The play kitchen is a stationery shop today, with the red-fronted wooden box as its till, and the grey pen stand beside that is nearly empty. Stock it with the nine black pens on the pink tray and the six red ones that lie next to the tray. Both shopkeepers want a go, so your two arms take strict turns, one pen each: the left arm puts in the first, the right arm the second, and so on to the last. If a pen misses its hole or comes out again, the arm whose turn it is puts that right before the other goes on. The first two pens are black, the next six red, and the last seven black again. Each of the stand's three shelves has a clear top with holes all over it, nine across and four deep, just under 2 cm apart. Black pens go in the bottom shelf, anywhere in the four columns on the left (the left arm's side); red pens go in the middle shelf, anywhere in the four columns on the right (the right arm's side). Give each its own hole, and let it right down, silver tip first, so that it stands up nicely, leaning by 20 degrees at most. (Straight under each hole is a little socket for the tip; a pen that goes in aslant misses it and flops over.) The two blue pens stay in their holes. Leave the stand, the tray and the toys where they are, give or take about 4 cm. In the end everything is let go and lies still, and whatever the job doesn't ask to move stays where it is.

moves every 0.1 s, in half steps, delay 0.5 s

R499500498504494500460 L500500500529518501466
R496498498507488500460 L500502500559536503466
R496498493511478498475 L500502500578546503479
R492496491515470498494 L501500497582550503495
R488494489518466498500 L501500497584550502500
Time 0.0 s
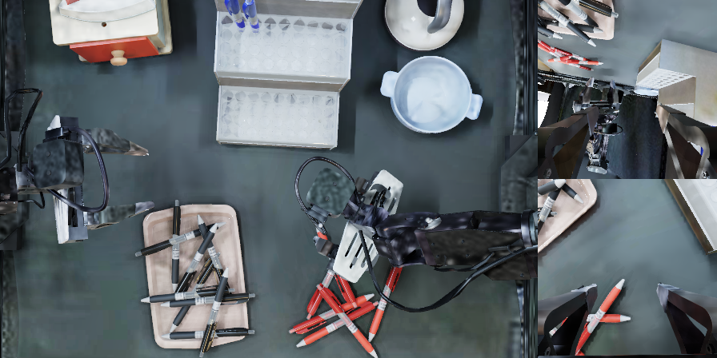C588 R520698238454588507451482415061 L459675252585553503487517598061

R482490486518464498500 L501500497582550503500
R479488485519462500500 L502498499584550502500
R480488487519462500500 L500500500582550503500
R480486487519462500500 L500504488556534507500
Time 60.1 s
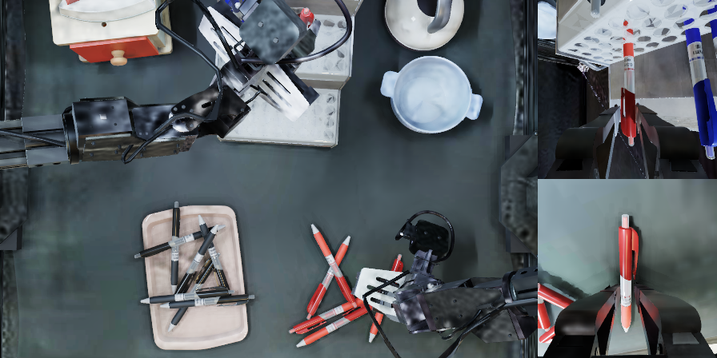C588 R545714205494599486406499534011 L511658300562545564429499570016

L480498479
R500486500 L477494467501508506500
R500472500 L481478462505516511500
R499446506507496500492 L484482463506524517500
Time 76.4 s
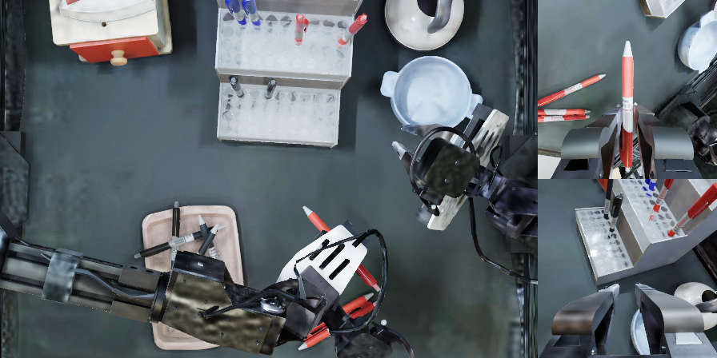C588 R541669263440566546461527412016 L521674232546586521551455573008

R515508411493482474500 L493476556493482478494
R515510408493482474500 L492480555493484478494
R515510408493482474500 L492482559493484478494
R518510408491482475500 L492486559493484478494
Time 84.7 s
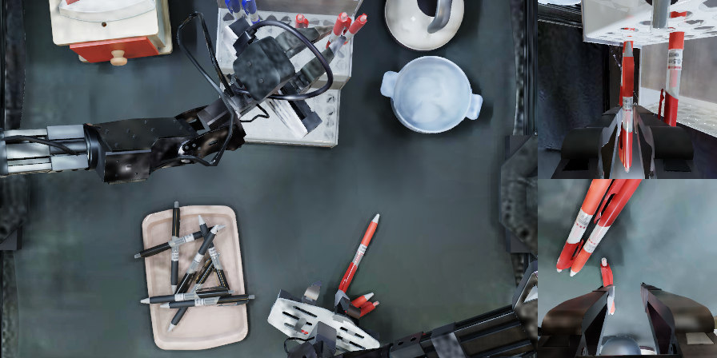C588 R521705211516593534591500458026 L519657295580516558441503581007

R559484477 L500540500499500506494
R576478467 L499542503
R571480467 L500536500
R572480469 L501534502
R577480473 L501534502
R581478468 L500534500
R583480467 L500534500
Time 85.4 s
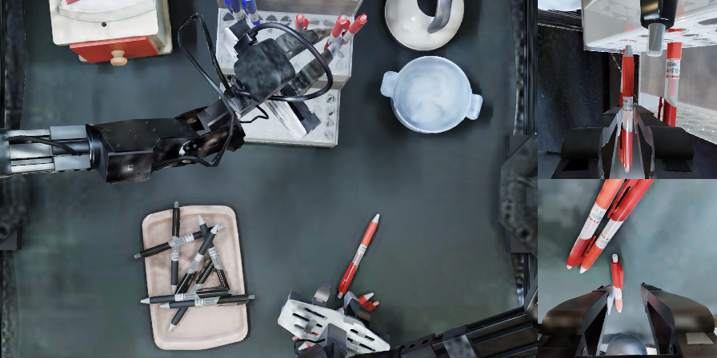C588 R527704210516592534590500457026 L519659295580517558441503581007

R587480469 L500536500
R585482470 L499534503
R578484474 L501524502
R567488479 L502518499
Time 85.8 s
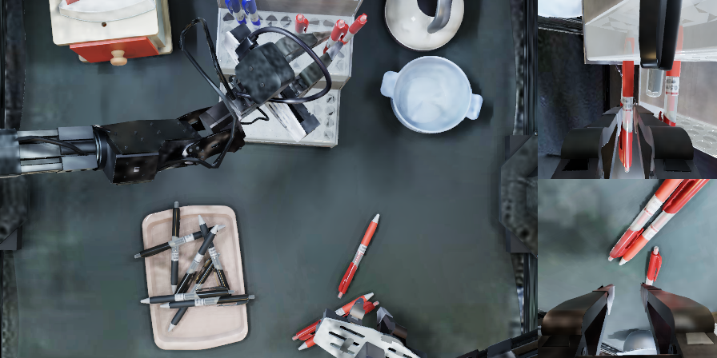C588 R538700205515593534590501457026 L519663295580518558441503581007

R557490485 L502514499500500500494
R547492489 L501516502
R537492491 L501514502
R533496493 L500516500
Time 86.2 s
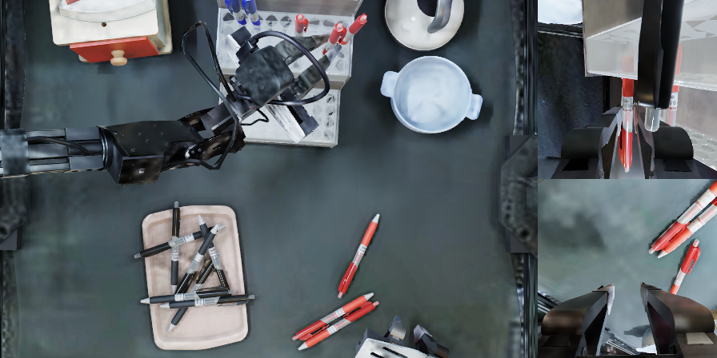C588 R552696198515593534591501458026 L519666295580518558441502581007

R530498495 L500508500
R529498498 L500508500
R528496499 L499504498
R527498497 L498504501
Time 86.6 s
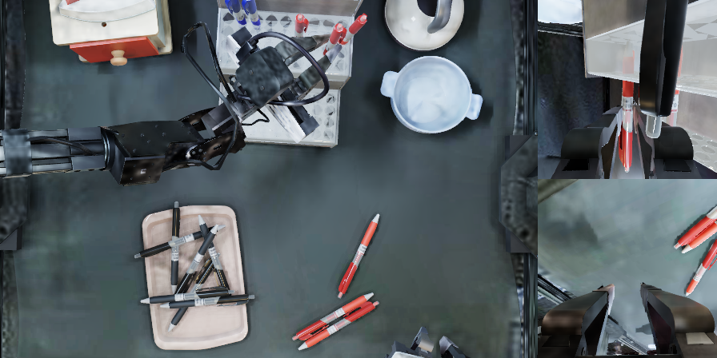C588 R559695196515593534591501458026 L519666295580517558441503581007

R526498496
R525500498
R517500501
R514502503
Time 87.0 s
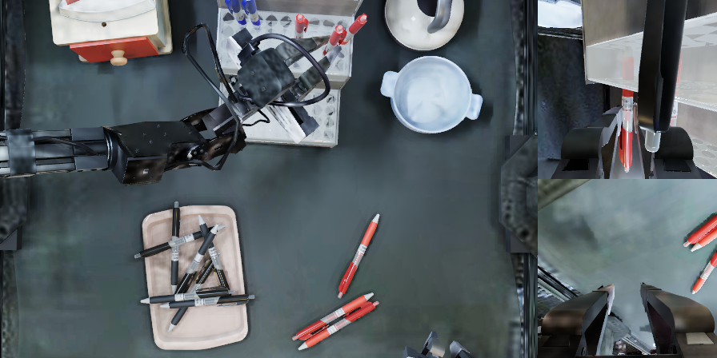C588 R562694195515593534591501458026 L519668295580518558441502581007

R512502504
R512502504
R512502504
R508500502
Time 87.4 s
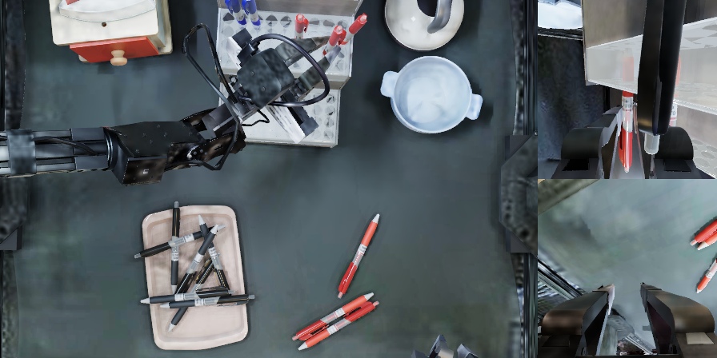C588 R564693194515593533591501458026 L519668295580518558441502581007

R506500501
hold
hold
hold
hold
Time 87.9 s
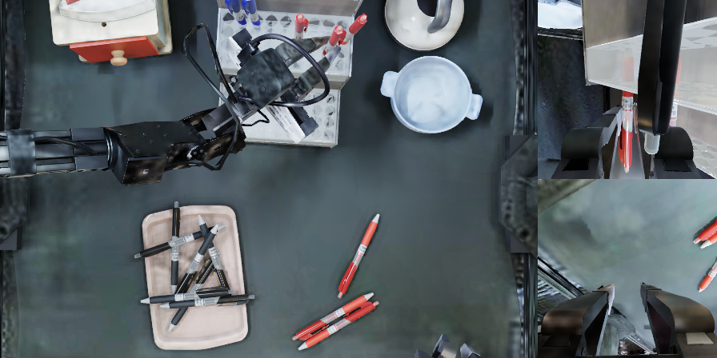C588 R565693194515593534591501458026 L519668295580518558441502581007

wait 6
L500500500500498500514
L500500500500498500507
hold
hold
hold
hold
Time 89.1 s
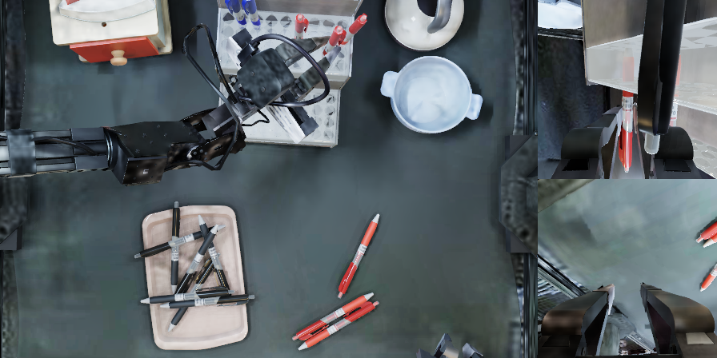C588 R566693194515593534591501458026 L519668295579518558441503580009

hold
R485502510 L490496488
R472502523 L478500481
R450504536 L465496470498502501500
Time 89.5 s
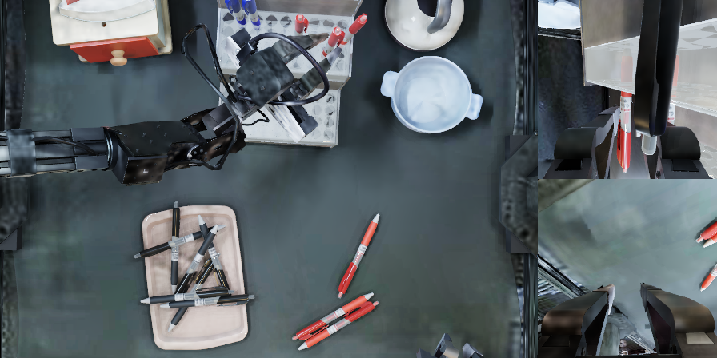C588 R566693194515593534591501458026 L519668295579518559440503580014

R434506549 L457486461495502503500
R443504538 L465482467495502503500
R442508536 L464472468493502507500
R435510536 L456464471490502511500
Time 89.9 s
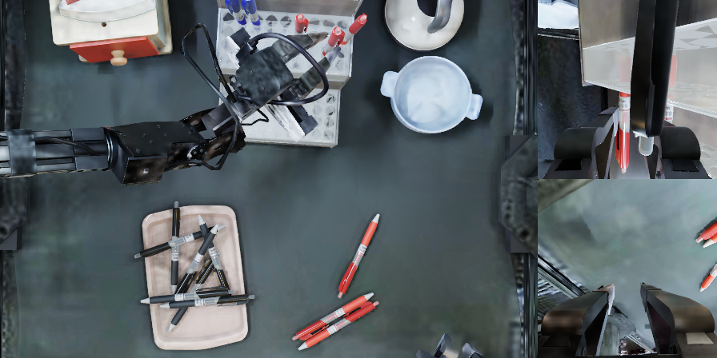C588 R565693194515593534591500458026 L518669295579518559440502580014

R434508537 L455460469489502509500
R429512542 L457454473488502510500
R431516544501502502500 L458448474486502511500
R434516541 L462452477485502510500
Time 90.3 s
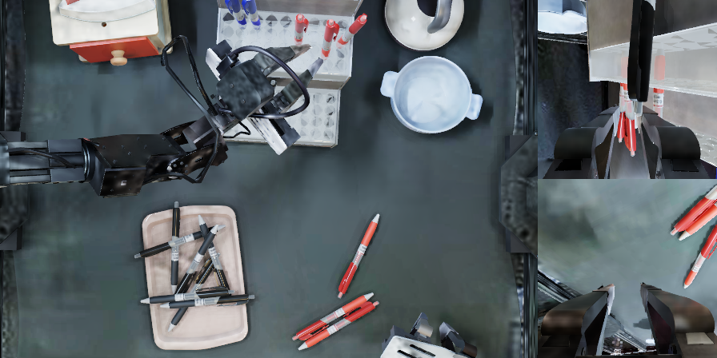C588 R557694202516592535591500458026 L512667291578521559440502580014

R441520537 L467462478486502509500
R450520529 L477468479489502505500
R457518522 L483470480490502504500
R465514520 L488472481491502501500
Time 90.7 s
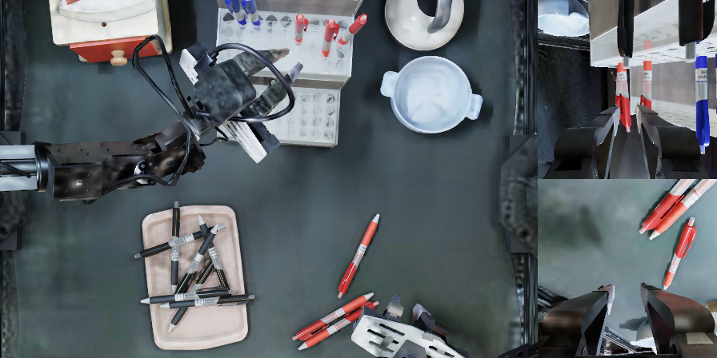C588 R547696209516592535591500458026 L505660288576530558439500580014

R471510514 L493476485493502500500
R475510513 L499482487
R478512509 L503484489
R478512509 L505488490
